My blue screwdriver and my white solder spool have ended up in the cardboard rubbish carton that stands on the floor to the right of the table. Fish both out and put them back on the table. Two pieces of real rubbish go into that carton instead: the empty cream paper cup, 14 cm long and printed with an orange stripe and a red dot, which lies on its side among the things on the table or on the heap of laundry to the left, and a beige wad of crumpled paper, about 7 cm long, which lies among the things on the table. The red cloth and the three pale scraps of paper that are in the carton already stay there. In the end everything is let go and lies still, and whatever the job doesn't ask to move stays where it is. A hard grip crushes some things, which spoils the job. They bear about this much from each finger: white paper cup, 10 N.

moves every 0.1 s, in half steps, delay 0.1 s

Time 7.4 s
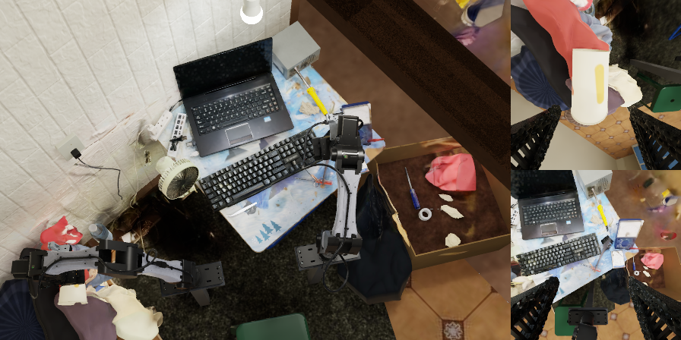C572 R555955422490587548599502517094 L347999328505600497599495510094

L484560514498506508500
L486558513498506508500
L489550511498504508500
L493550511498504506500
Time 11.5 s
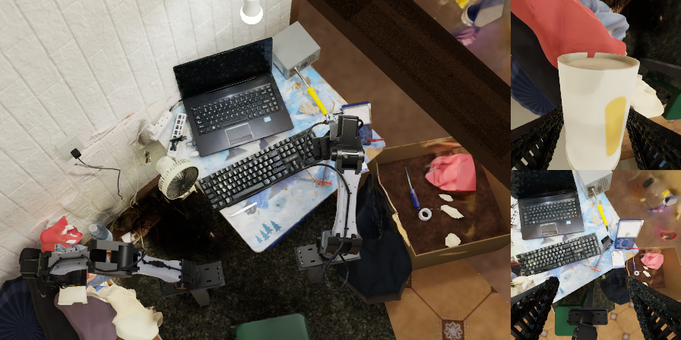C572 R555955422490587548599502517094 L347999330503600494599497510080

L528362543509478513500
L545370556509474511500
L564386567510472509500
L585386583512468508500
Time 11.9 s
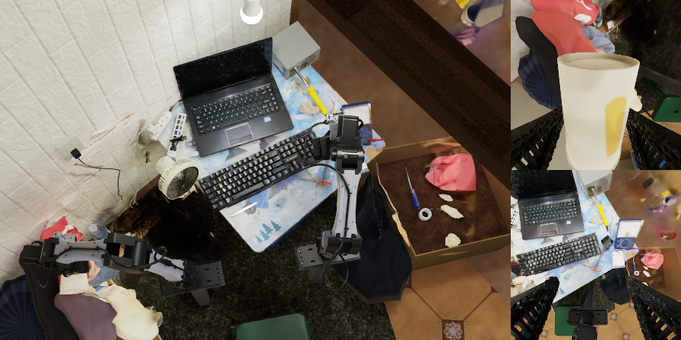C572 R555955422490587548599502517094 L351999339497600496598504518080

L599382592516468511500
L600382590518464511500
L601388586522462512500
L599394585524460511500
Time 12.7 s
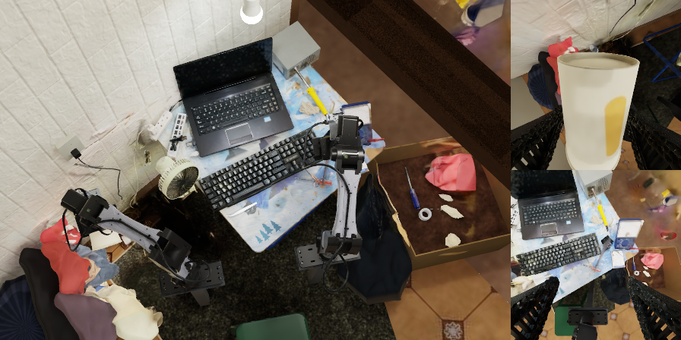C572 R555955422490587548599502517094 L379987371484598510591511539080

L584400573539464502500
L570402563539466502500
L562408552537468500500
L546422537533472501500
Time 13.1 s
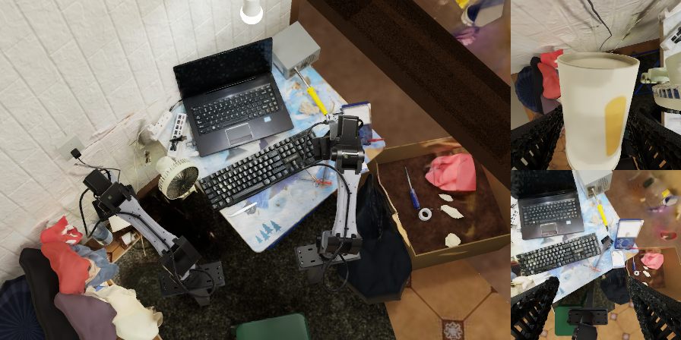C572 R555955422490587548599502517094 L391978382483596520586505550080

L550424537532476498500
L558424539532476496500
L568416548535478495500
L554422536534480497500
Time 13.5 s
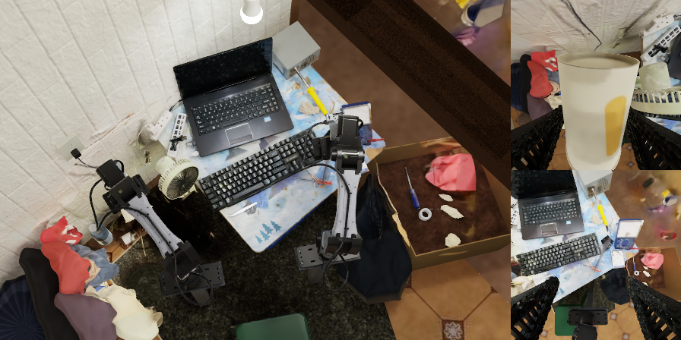C572 R555955422490587548599502517094 L400974389485595526583498556080

L556426530533478493500
L562428532532478488500
L576426542533480486500
L560430531530482488500
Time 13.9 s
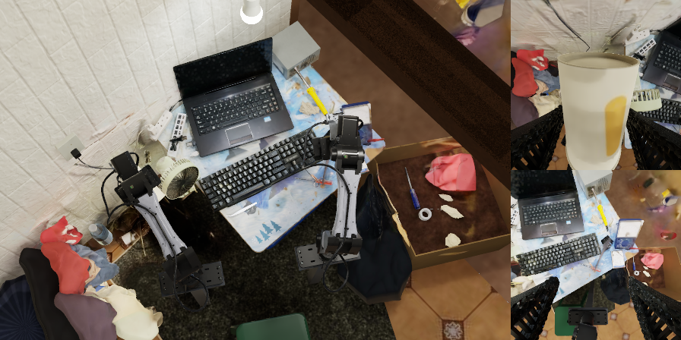C572 R555955422490587548599502517094 L410970396488594533579489560080

L561434527527480485500
L565438526526478480500
L580436532527480478500
L563442526524482482500
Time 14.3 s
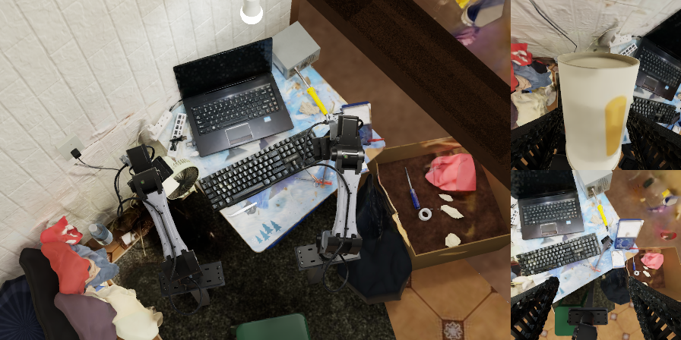C572 R555955422490587548599502517094 L421966401494592538575479563080

L562448523520482479500
L568452525519480476500
L581454530518482474500
L565458526517484478500
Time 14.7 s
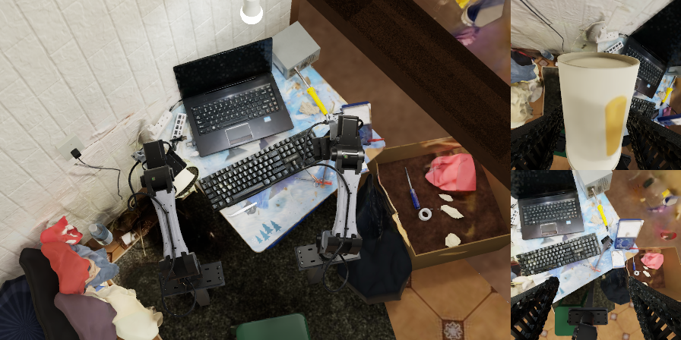C572 R555955422490587548599502517094 L433964405500592540570471566080

L560462531515480477500
L563464536511478474500
L575466545512480472500
L560464539513482477500
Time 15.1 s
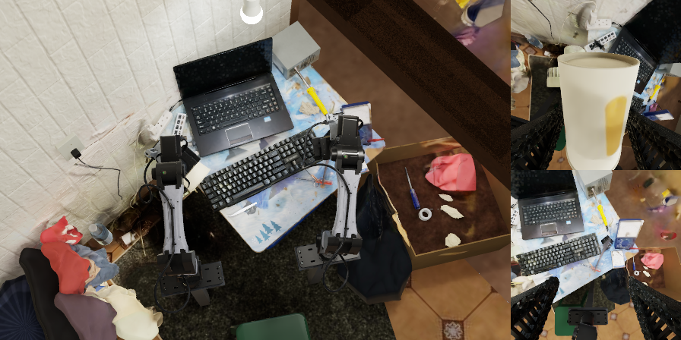C572 R555955422490587548599502517094 L444965409507592538563466570080

L556470544510480478500
L557472555510478478500
L567478564509478475500
L551476556510480480500
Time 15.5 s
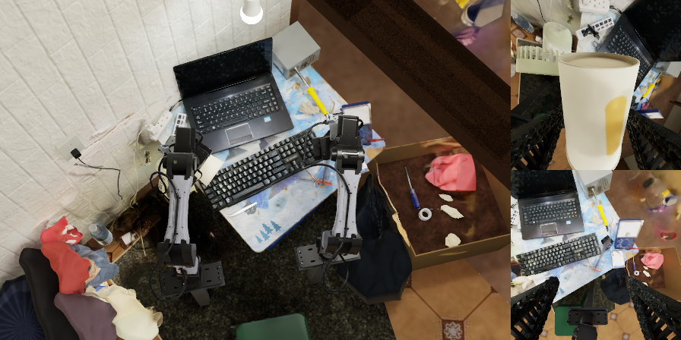C572 R555955422490587548599502517094 L454969414512593533556466576080

L546482558510478480500
L544484566509478482500
L552494574505478481500
L542490566507482483500
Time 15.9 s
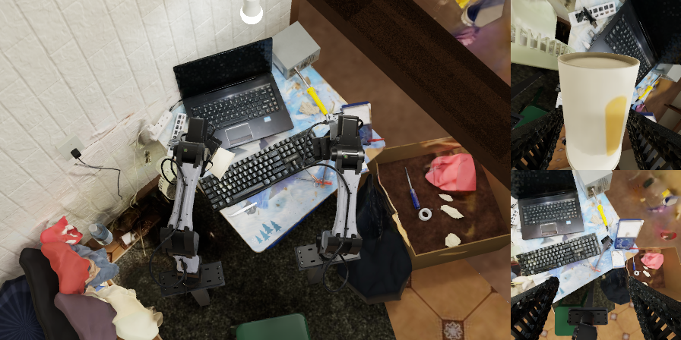C572 R555955422490587548599502517094 L461974421515595529548468582080

L534496565509480484500
L529500568508480486500
L532506579508480486500
L530500571510484486500
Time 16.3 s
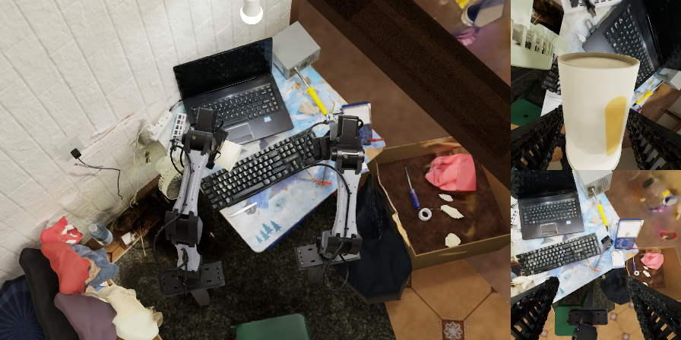C572 R555955422490587548599502517094 L466981428516596525540471587080

L525506569510482486500
L522506572510482486500
L523512583509480488500
L519506574509484488500
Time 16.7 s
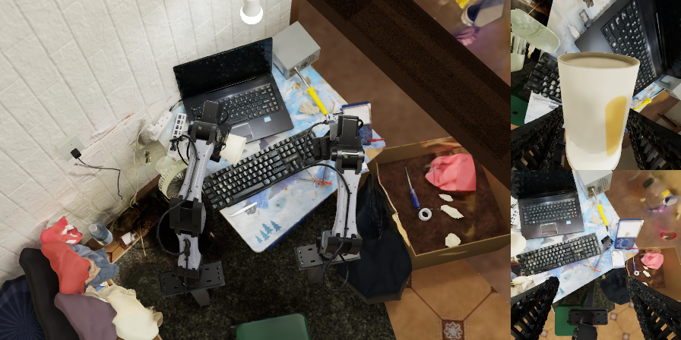C572 R555955422490587548599502517094 L469989436517596522533473590080

L520510570509484488500
L520510572509484488500
L523516583511482489500
L520510572511486489500
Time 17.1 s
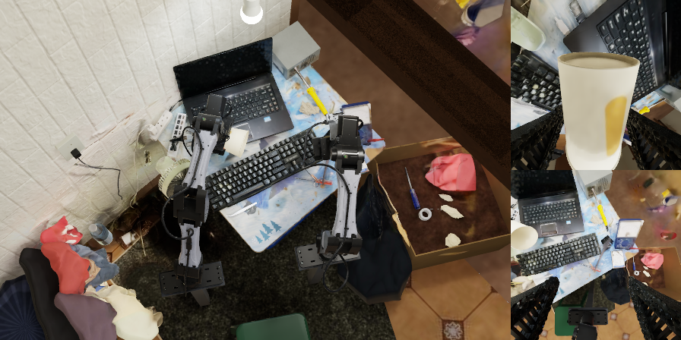C572 R555955422490587548599502517094 L471998445517596520527476593080

L518514569509484488500
L519514574511484489500
L522518587512482487500
L518512571511484489500
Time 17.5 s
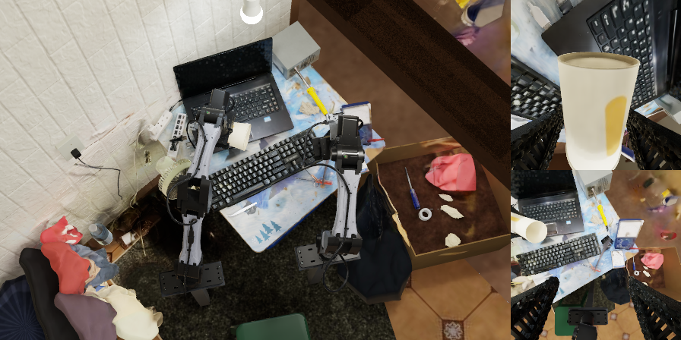C572 R555955422490587548599502517094 L473999452517596520521477595080

L517518561511486489500
L513516549511488491500
L513516551513490491500
L512518547511492491500
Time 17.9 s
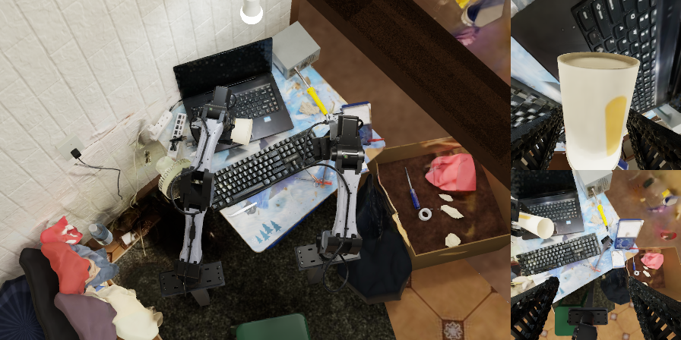C572 R555955422490587548599502517094 L475999457518596520516477596080

L511512542511492491500
L510504538513494491500
L508500531512494493500
L506504524510496494500
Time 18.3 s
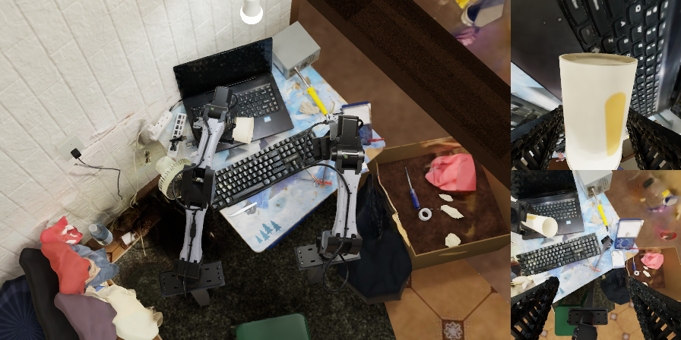C572 R555955422490587548599502517094 L476999461519596523514475596080

L503508518505496495500
L503512518505496495500
L503518518505496495500
L503522518505496495500
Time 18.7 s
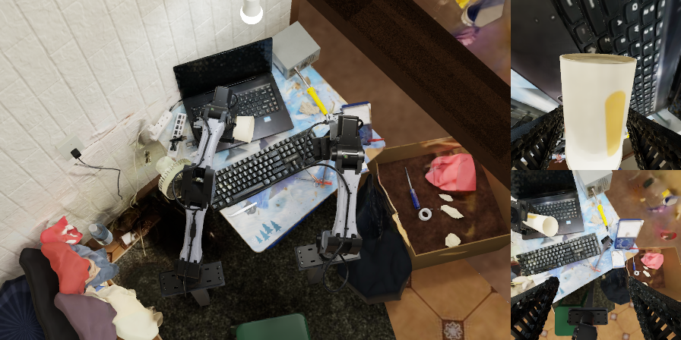C572 R555955422490587548599502517094 L476999461520595523514474596080

L502522515505496495514
L502522515503496497514
L502514515503496497508
L503494519507496496500
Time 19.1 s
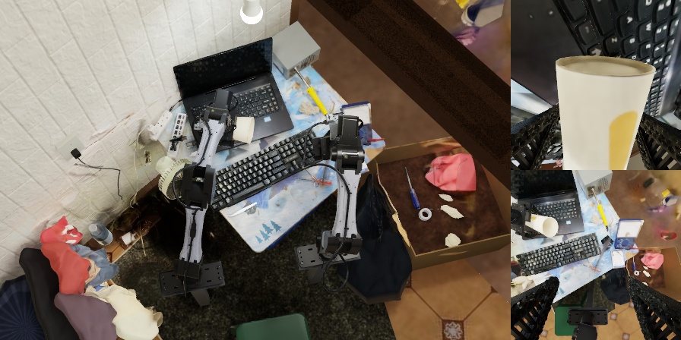C572 R555955422490587548599502517094 L476999460519596522514476596093

L502484521509496496500
L503482519507496496500
L502484515507496496500
L502484515507498496500
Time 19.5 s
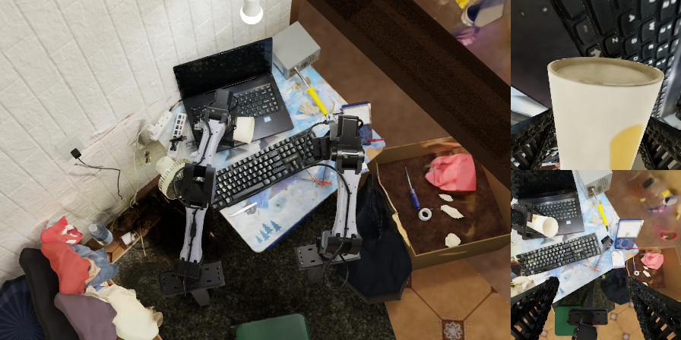C572 R555955422490587548599502517094 L476999461519595523513475596093

L502484515507498496500
L502482515507498496500
L502482515507496496500
L502482515505496495500
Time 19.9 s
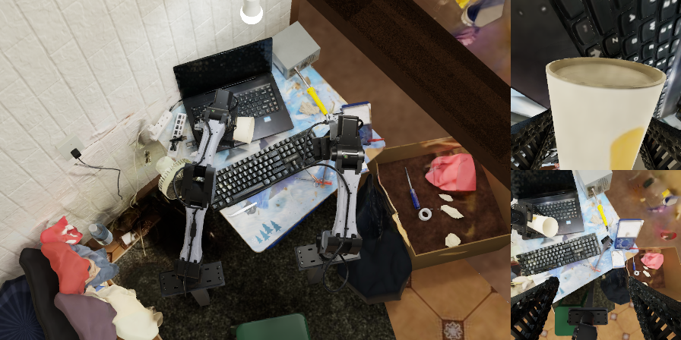C572 R555955422490587548599502517094 L476999461520595523513474596093

L501482513505498495500
L501482511505498497500
L501482511505498497500
L501482511505498497500
L501482513505498497500
L501482513505498497500
L501482511505498497500
L501482511505498497500
L501482511505498497500
L501482511505498497500
R506506502502500499500 L496460505505498497500
R514512502505500497500 L490438499505498497500
R530528504506500493500 L486410492507500498500
R545534508511500491500 L481386486509500496500
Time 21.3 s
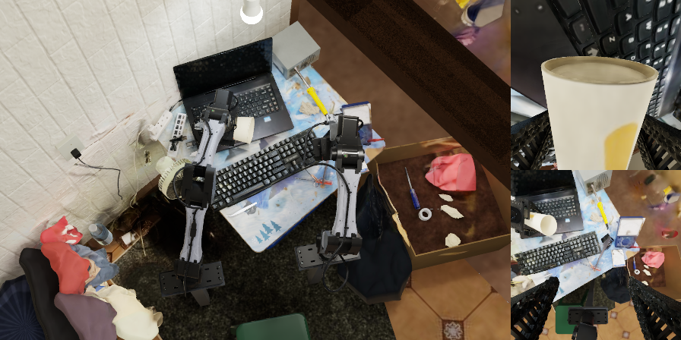C572 R556959422491589545599502516094 L476999462520595523513474596093

R551532512514498487500 L480368482509500496500
R555534517512496487500 L481354486515510500500
R559536520511494484500 L480352490517518505500
R565542522509494484500 L477360485516524509500
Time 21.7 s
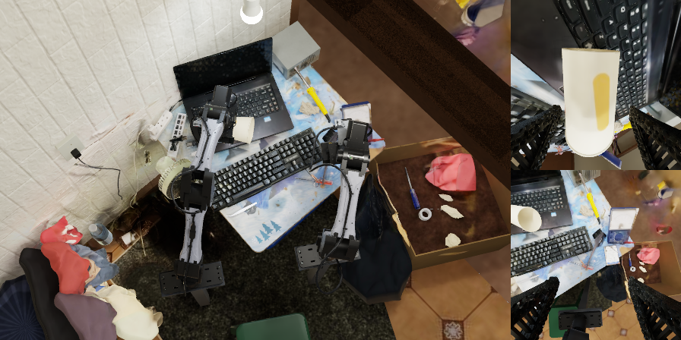C572 R566968422497589545599497513094 L476999461521594527516469594093

R545528518509494488500 L476392481511520507500
R545526518509492488500 L471400471510522509500
R550530520508492488500 L463402463509524511500
R561544519506494487500 L459388460513528514500
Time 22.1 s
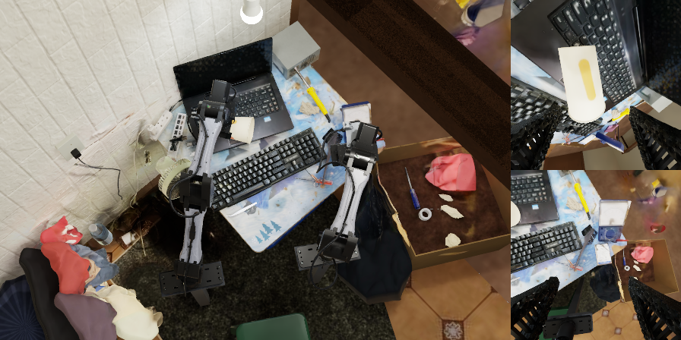C572 R574975423502590544599492512094 L475998459521594528527467591093

R547534519505494489500 L463392469516524511500
R546540521503492490500 L455394459518524511500
R553544525503492490500 L444404445517524513500
R565558522501494490500 L435410436516526517500
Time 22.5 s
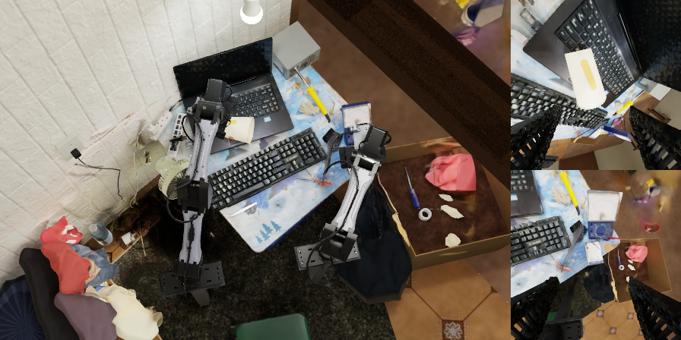C572 R582982424506590544598487512094 L472987455521593531538463584093

R549546520502494492500 L443428449513522514500
R548544521502492492500 L445434450514522516500
R553544525505492491500 L445442443512526518500
R564556524502494492500 L437440433511528520500
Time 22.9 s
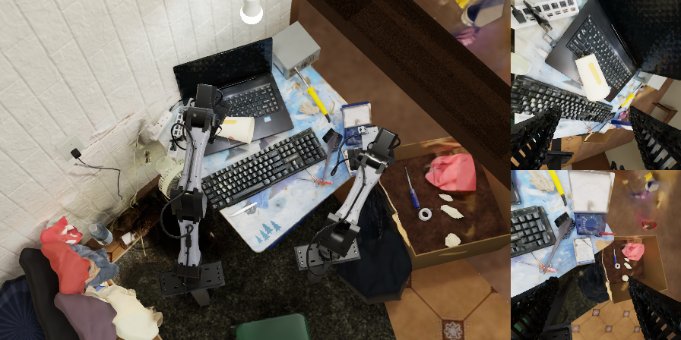C572 R591990425510590542598484512094 L466979448520592533549461578093

R549548520502494494500 L443438449514522516500
R549544520502492492500 L443438445516522517500
R552546521504492493500 L444444439513524520500
R563558519502494492500 L437446433515526523500
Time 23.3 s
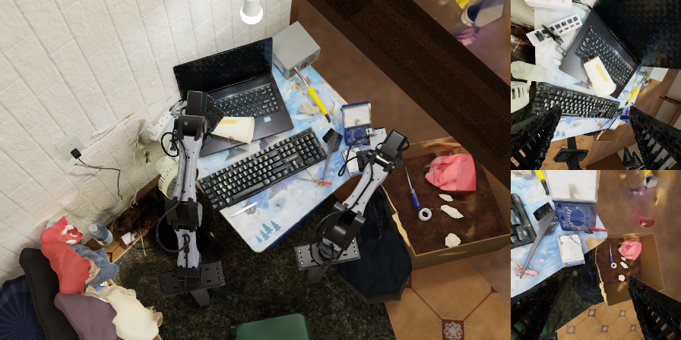C572 R600998426512591540597481513094 L459972441519591536560460570093

R549550518501494496500 L446450448514520518500
R549548520502492494500 L443454443513520520500
R552548521504492495500 L442456440515522523500
R563558519502494494500 L436460433513524527500
